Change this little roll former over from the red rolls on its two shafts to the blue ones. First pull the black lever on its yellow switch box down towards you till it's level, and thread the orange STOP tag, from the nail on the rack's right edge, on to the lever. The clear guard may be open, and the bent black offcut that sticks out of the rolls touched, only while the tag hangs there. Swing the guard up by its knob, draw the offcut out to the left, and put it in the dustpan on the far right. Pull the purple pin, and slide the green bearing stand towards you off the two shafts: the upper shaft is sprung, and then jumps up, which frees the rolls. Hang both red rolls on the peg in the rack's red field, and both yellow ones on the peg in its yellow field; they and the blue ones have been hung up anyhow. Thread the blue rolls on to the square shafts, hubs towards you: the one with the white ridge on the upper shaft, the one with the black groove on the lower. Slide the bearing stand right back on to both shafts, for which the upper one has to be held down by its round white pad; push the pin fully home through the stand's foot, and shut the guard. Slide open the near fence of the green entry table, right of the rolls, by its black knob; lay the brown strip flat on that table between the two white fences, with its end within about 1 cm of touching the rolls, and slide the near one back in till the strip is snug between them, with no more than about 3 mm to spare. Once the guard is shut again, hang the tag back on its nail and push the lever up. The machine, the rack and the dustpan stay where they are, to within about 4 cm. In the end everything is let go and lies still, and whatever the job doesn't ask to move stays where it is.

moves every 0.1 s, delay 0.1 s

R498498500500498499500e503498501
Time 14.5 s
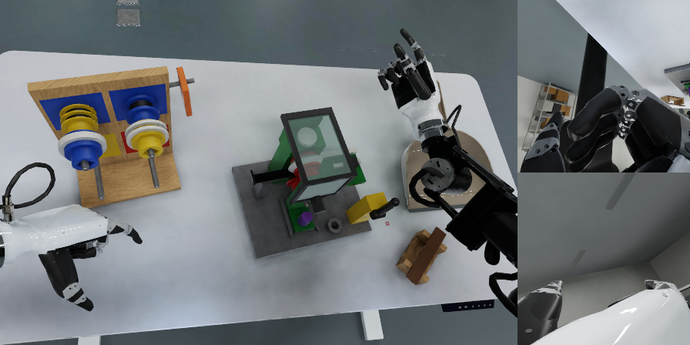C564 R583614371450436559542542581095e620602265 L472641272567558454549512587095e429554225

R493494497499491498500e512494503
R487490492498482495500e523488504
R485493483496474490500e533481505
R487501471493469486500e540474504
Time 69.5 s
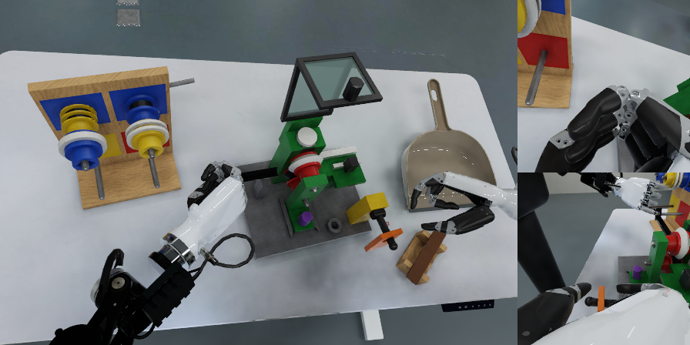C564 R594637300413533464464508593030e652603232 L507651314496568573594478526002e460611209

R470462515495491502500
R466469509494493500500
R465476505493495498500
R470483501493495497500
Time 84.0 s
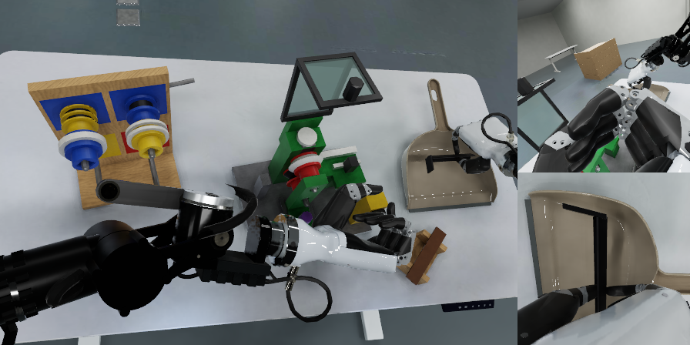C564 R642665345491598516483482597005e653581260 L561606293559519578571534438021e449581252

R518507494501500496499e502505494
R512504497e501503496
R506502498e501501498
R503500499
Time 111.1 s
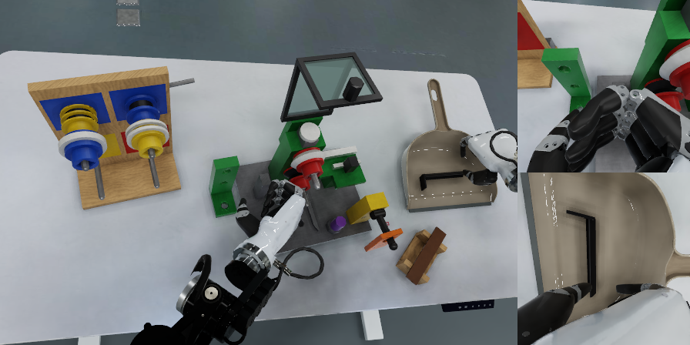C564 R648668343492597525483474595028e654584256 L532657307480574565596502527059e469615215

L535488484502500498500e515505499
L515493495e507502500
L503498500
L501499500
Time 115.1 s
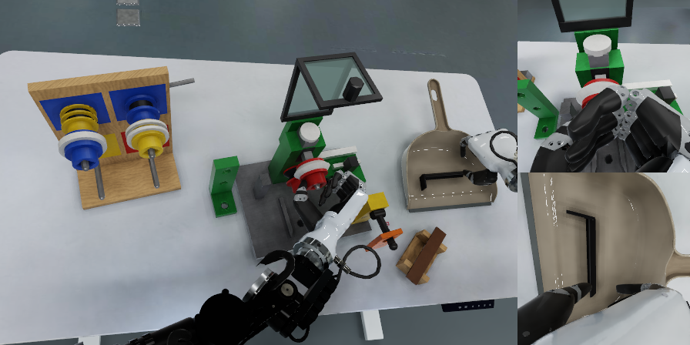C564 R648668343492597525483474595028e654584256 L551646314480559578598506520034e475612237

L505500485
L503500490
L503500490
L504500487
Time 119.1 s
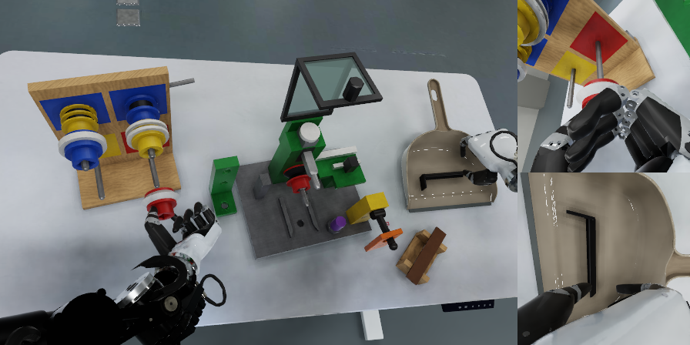C564 R648668343492597525483474595029e654584256 L485660300438547563567574510034e442583241

L496501509
L497501510e500505496
L498500510e500506495
L496504508
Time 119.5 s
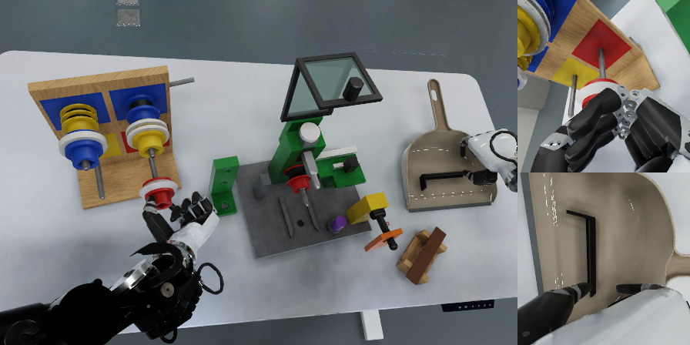C564 R648668343492597525483474595029e654584256 L484659304438547563567574511034e442583241

L495504511
L495502513
L498500511
L498500511e502506497
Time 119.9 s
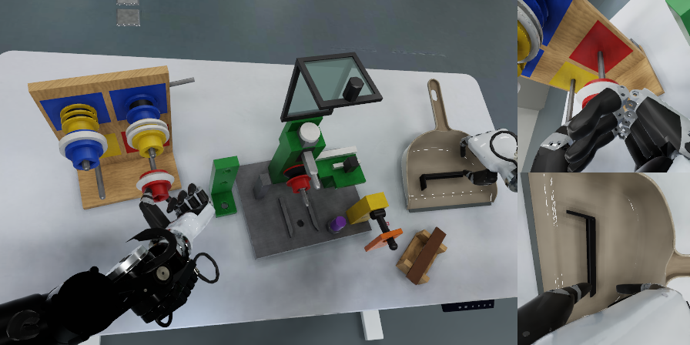C564 R648668343492597525483474595029e654584256 L482660308438547563566574510034e442584241

L497501513e502508497
L495505510
L497503508
L498501510
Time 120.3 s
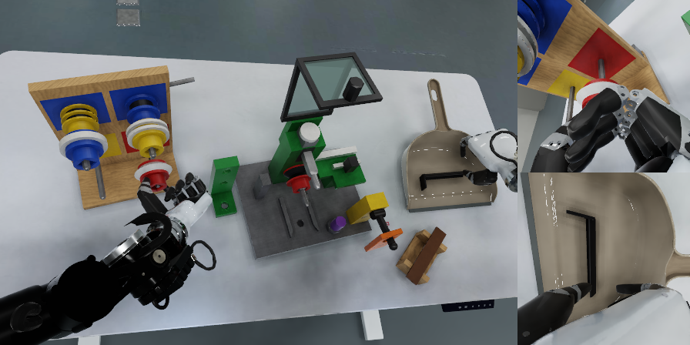C564 R648668343492597525483474595029e654584256 L481661313438547563566574510034e443585240

L497501513
L496501515e504507500
L498501511e504508498
L497505506
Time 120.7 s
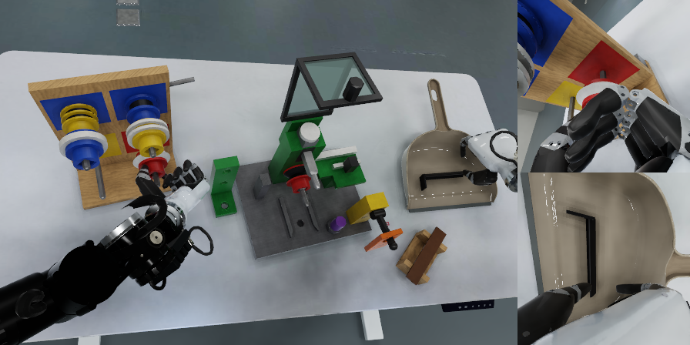C564 R648668343492597525483474595029e654584256 L479660319438546564567574511034e444586241

L496504510
L496501514
L498500511
L498500510e504507499
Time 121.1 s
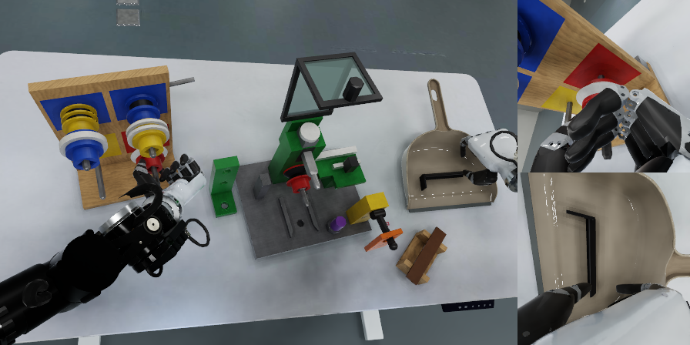C564 R648668343492597525483474595029e654584256 L478661323438547563566574510034e445587242

L498501511e505508499
L498506504
L499503503
L500501502500500500527
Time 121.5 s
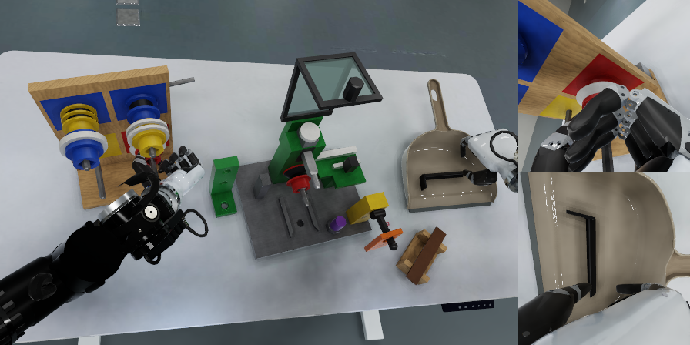C564 R648668343492597525483474595029e654584256 L477662326438547563566574510034e447589242

L501500501500500500527
L501500501500500500515
hold
hold
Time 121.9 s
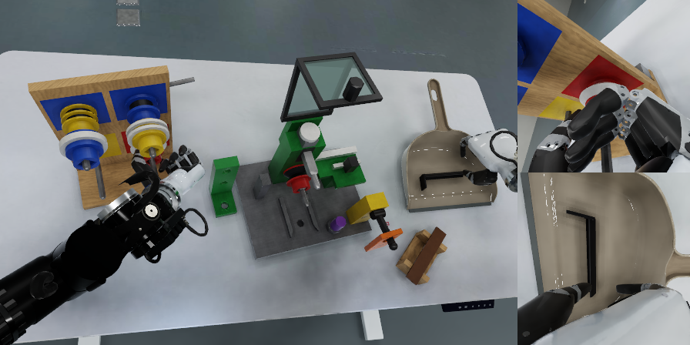C564 R648668343492597525483474595029e654584256 L477662327438547563566574510051e447589243

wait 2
L501500495
L502499491
L503501489
L502501489
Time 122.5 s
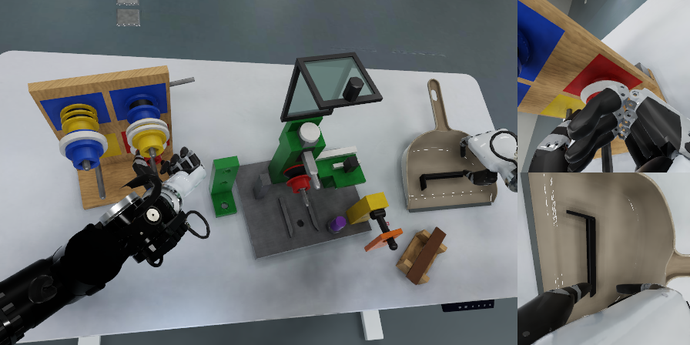C564 R648668343492597525483474595029e654584256 L478661325438546563566574511051e446589242

L502501490e498504491
L501501490e498505492
L502504489
L501502493
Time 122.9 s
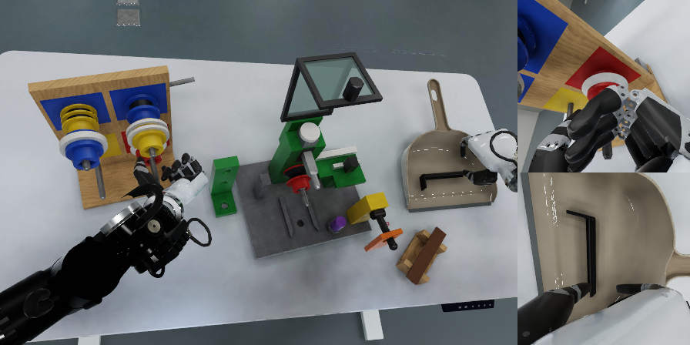C564 R648668343492597525483474595029e654584256 L479661322438546563566574511051e445590240

L502497492
L503493489
L502491488
L501492490
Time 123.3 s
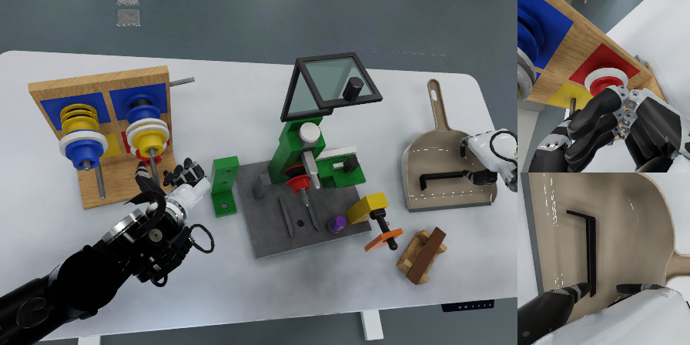C564 R648668343492597525483474595029e654584256 L480659319438547563566574510051e444590238

L500496494
L500499498
hold
hold
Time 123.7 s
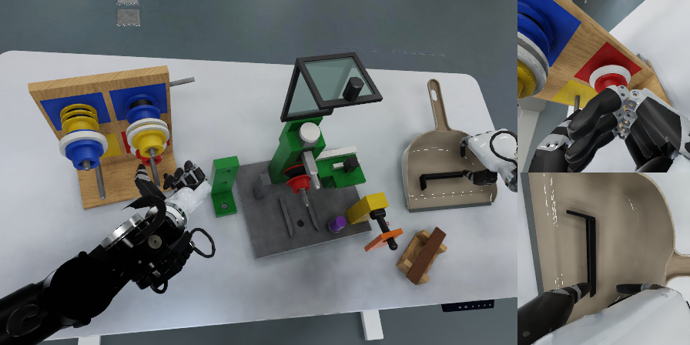C564 R648668343492597525483474595029e654584256 L480657317438547563566574510051e443589237

hold
L501500494e498501495
L504499482e496504487
L506497468499500498500e493505477
L507494461499499497500e491504471
L505493463e492503473
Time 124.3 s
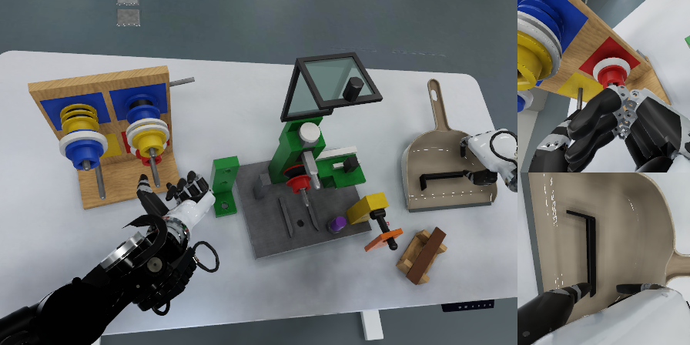C564 R648668343492597525483474595029e654584256 L482654310439547564567573511051e441590232

L503496473499499498500e495502481
L501500487e497500490
L499501496
hold
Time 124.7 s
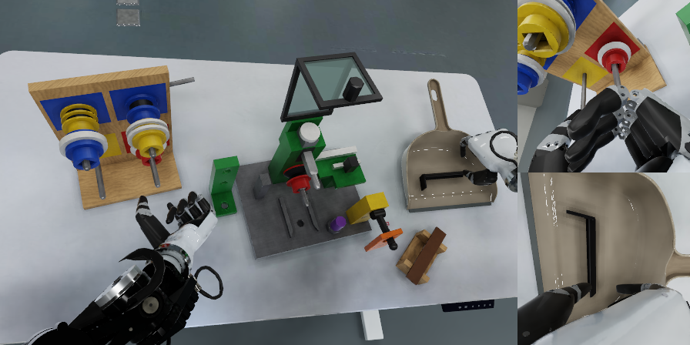C564 R648668343492597525483474595029e654584256 L483653301439548563569572512051e439590225

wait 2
L495498499e497497496
L482491497e490489487
L467483494501501501500e483478476
L457476489502503504500e479467468
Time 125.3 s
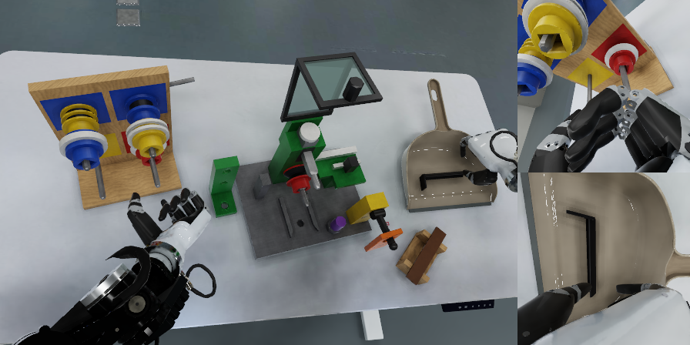C564 R648668343492597525483474595029e654584256 L479649302440548564569571513051e437587221

L456471484501506506500e479457466
L464469482499509506500e482452469
L475471482498510507500e488452476
L486479483498510507500e493460485
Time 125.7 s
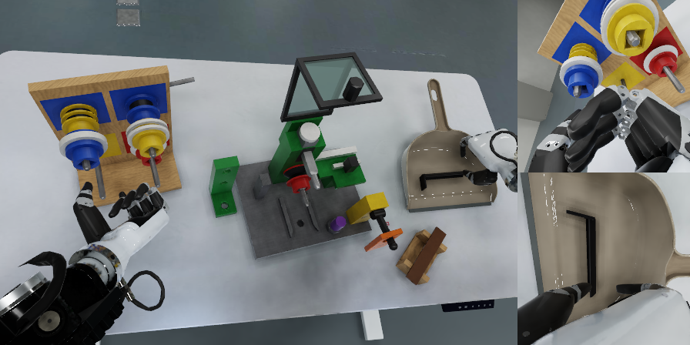C564 R648668343492597525483474595029e654584256 L465635298444542571566574508051e430572210

L494488488498507504500e497474492
L497498493498503502500e499488497
L499501497
hold
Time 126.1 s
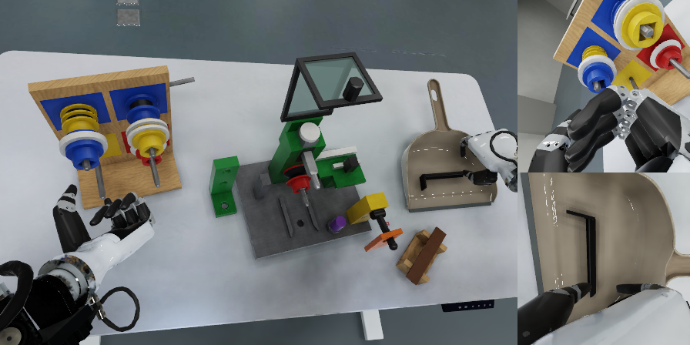C564 R648668343492597525483474595029e654584256 L463630294448541575563578502051e428562206

hold
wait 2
L499500506
L497500511
L495500515500498500500
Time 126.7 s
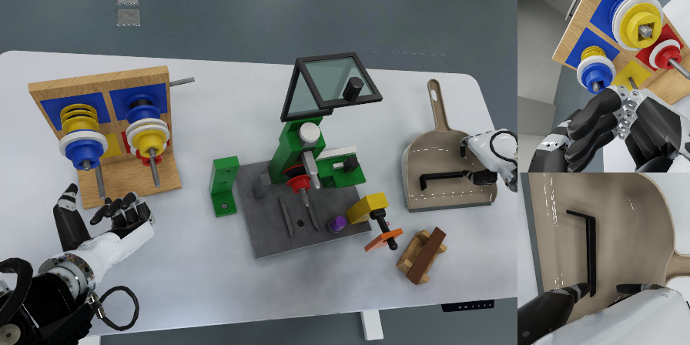C564 R648668343492597525483474595029e654584256 L462630295448541575563578501052e428563207

L497500511
L498499511
L496501513
L495500515
